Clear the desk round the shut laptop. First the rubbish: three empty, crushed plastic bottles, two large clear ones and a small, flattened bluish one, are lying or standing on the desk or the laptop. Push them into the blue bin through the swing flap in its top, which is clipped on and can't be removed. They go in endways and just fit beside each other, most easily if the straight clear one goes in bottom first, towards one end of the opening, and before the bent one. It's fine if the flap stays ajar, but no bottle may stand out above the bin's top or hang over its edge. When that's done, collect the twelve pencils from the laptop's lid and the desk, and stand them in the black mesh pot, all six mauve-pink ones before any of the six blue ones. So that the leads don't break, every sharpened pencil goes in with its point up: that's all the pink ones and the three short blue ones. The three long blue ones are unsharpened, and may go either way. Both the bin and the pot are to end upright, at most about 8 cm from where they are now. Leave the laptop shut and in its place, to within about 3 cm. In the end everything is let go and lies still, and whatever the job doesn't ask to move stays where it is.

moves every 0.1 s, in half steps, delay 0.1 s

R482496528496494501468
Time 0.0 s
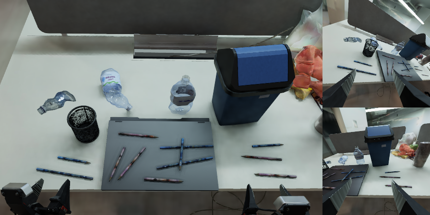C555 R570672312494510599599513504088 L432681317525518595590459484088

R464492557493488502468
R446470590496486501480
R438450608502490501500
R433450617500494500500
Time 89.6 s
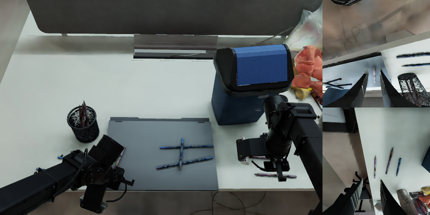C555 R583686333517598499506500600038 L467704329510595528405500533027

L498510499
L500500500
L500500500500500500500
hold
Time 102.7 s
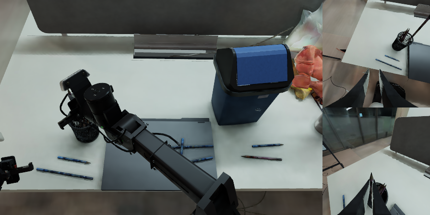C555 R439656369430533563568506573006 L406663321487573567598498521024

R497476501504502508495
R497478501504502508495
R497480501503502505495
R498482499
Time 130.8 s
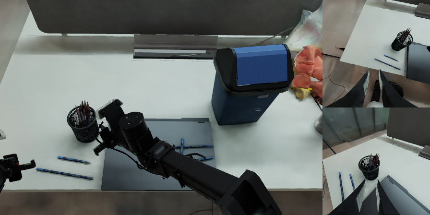C555 R467676358436544563572506569023 L410667324490579561596492526024

R625488460492514491500 L576582536455428466500
R626490458492514491500 L582588538460412480500
R628494459491516489500 L580588538465404497500
R628494459489518488500 L578586539482402515500
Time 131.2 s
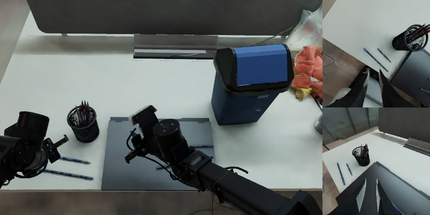C555 R488672351443549566578505563023 L425681332483593533578492563024

R629496457489518488500 L573584540494400530500
R629498457489520490500 L568580536510410539500
R630500458487522489500 L561578533521418545500
R629502455487524489500 L528566516517448531500
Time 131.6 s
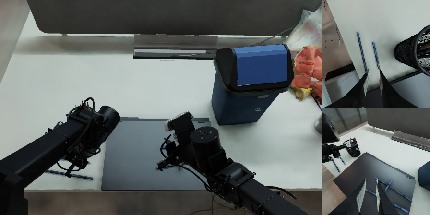C555 R512669344454555570585504553023 L443698341454588513533503594024

R630502453487526489500 L500556500509476516500
R630504453485528489500 L487524496504492508500
R632504454484530490500 L488508498502498507500
R632506452482534490500 L489498496500498506500
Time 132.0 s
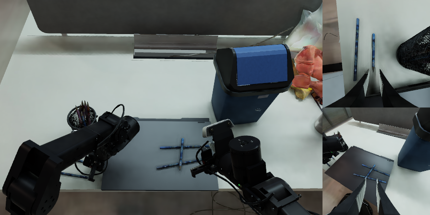C555 R536666336469561573593503537023 L447708343445583510517499598024

R630506451482536492500 L489498494498500506500
R629504451482540492500 L490498492496500505500
R631506449481542494500 L490498492496500505500
R629504449482546496500 L492498493
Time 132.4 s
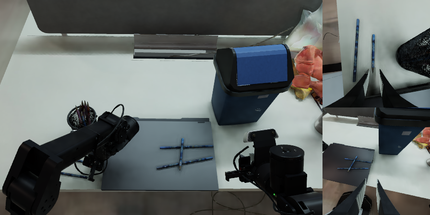C555 R561665328490568573599501513023 L446708343445583510517499599024

R624498451484546497500 L493498496
R596498461486536497500 L496498499
R572502469488528498500 L498500499
R536504481492516499500
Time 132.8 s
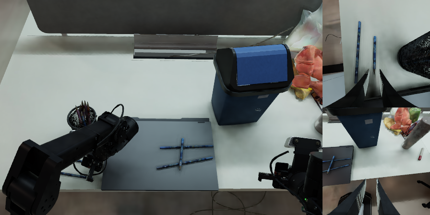C555 R584663320512573567599499483023 L445707342443582509517501599024

R512504489494506500500
R502504494
R501504496
R501506496
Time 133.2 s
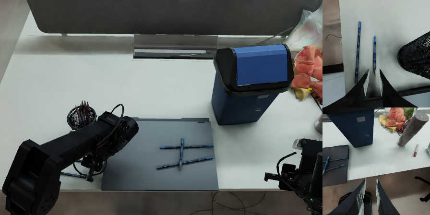C555 R586663319514574566598498481023 L445707342443582509517501599024

R499504497
R499504497
hold
hold
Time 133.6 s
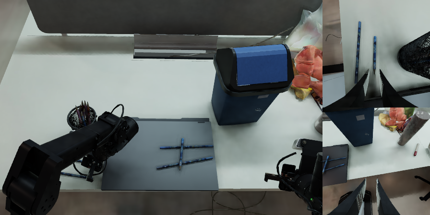C555 R585664319514575565598498481023 L445707342443582509517501599024

L496504501
L491508501
L491512501
L491512503
L491512503
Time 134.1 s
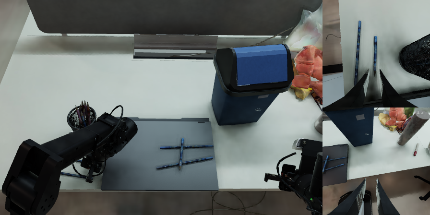C555 R586664319514575565598498481023 L444709342443582509516501599024

L491512503
L491510503
L491510503
L491512503
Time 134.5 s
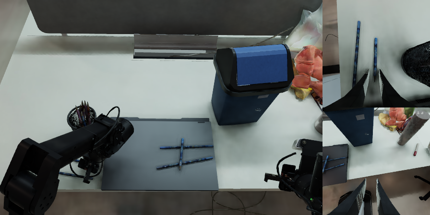C555 R586664319514575565598498481023 L442711342443582508516501599024

L491510503
L500500500500500500500
L500500500500500500500
hold
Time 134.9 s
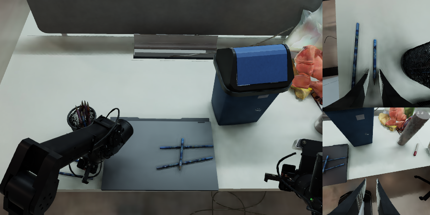C555 R586664319514575565598498481023 L441711343442581510517501598024

hold
hold
hold
hold
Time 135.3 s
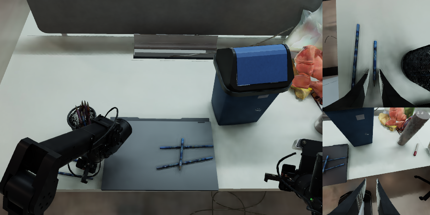C555 R586664319514575565598498481023 L440711343441581509516501599024

hold
L500500500500500500476
L500500500500500500476
L501500498500500500489
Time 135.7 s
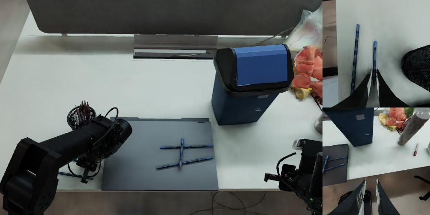C555 R586664319514575565598498481023 L440711343441580510517500599007

L503500499500500500495
L506468496501500498495
L510434491501498498495
L507388498506490489495
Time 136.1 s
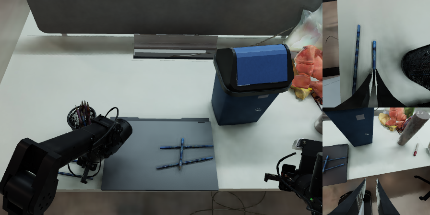C555 R586664319514575565598498481023 L440707342441581509517501599006

L501366504511482480495
L494378517521460463495
L491400527529444446495
L495418534533436435495
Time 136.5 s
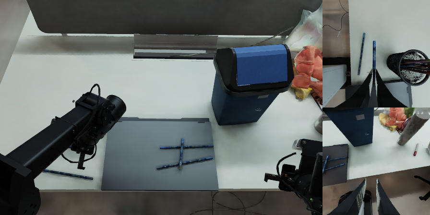C555 R586664319514575565598498481023 L441687346454588510500489599006

L500422538536436432495
L502422543536436430495
L505418546540438427495
L504418552541444423495
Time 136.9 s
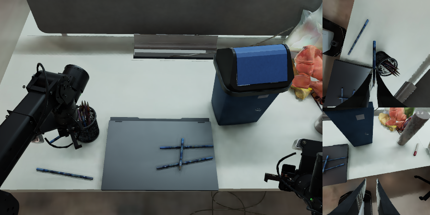C555 R586664319514575565598498481023 L439673353488598518452479585007

L504416556543448422495
L505436559544454420495
L504450563545458418495
L508466558538472431495
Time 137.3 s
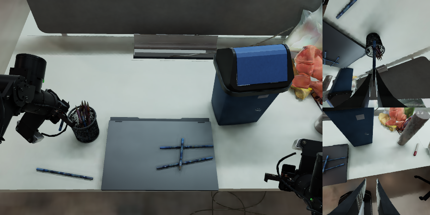C555 R586664319514575565598498481023 L437661363525585546417494555007

L508472551536482444495
L509476530524494468495
L507474517514498484495
L508476509509502492495
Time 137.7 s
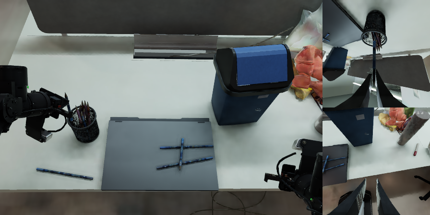C555 R586664319514575565598498481023 L437660369537572559412507547007

L506480506508502496495
L504482506508502496495
L504482506508502496495
L505486504
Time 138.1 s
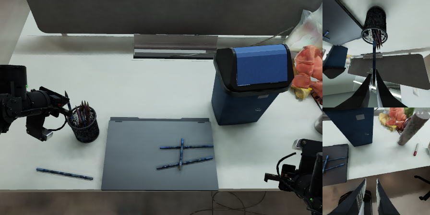C555 R586664319514575565598498481023 L438659369539570560413507548007

L504492501
hold
hold
hold
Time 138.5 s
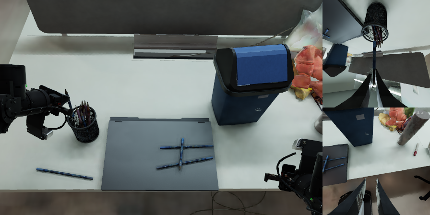C555 R586664319514575565598498481023 L438658369539569561413507548007

hold
L500536500
L499572502
L499600502
L500604506
L499594508
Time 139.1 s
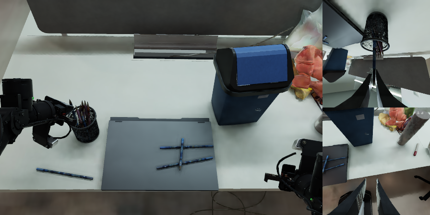C555 R586664319514575565598498481023 L439671368540569560413508549007

L499580508
L500542506
L501516504
L501502504
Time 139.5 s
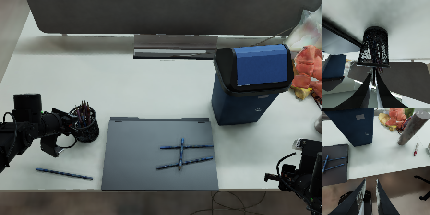C555 R586664319514575565598498481023 L439683369540568561413507549007

L500504500
L500506500
L500506500
L500504500
hold
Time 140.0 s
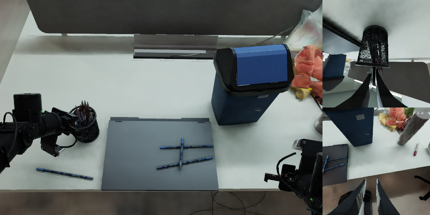C555 R586664319514575565598498481023 L439684369540568561413507549007

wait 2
L500502500499500502514
L501502498499500502513
L498500499499500502509
hold
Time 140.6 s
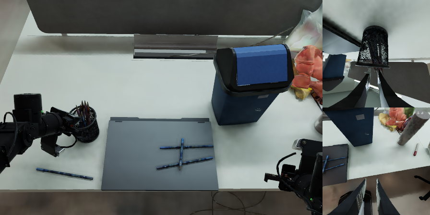C555 R586664319514575565598498481023 L439684369540569561413508549017

hold
hold
L491472484
L480444466
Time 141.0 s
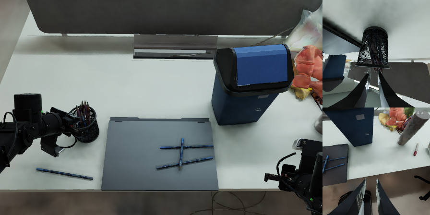C555 R586664319514575565598498481023 L439684369540569560413507549018

L522446455507528523500
L570464454511556544500
L602494454510574558500
L601504458513576561500
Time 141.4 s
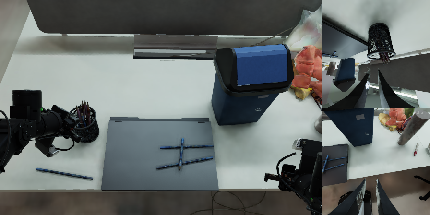C555 R586664319514575565598498481023 L445676362540573555425491566018

L596508465516578560500
L596512465516580560500
L592512466516582558500
L591514467518582559500
